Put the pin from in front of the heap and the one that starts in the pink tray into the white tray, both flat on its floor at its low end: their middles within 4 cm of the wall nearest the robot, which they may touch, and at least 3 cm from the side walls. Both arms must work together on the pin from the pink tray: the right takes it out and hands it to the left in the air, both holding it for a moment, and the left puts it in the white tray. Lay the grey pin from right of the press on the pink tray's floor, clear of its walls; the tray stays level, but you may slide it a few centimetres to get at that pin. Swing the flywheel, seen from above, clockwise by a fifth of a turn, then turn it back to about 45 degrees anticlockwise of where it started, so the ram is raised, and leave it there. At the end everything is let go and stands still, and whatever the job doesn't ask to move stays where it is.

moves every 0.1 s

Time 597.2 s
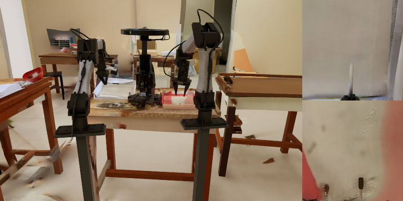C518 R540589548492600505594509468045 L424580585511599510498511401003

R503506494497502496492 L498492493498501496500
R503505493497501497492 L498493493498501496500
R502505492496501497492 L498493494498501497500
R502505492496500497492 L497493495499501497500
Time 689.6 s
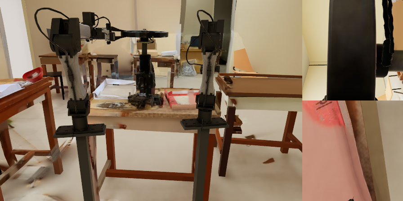C518 R580570547508596526596500471000 L465502540598501521498600503025

L505500482499498500500
L510500471
L517500458498503500500
L521501449498507499500
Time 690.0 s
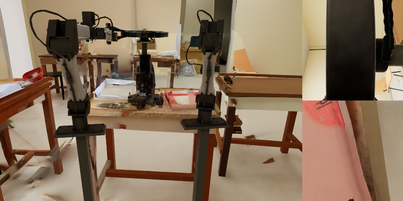C518 R580570547508596526596500471000 L466502539594501533497600504025

L526501441497512499500
L531501433497517500500
L536501433497517500500
L533501436497521500500
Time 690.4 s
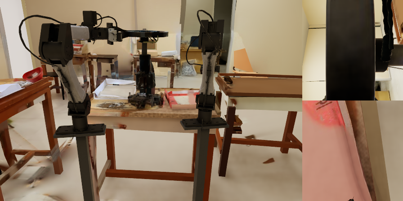C518 R580570547508596526596500471000 L469502535589501546497600504025

L538501436497521499500
L543501437497521499500
L541501439497523499500
L546501440497522499500
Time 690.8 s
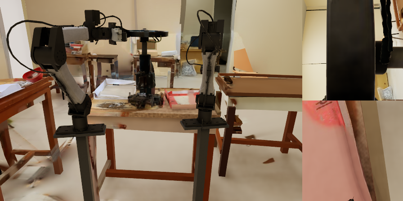C518 R580570547508596526596500471000 L471502532583501556496600503025

L550502442497521499500
L547502444498523499500
L550502447498523499500
L553502450499520499500
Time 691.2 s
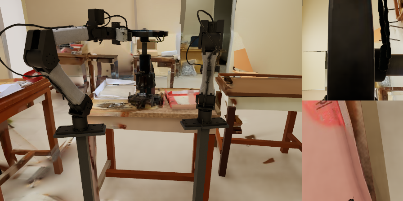C518 R580570547508596526596500471000 L475501529577502564496600502025

L557502452499517499500
L561501455499516499500
L562501460500515499500
L563501464500514499500
